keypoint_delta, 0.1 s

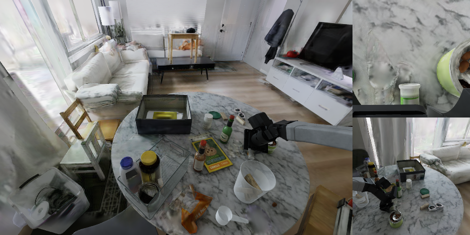R 396 574 462, 12 85 51, 97 0 -23, 53. Camera 589, 2 62 79, 100 -3 0

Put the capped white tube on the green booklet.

R499498500505500500496500502
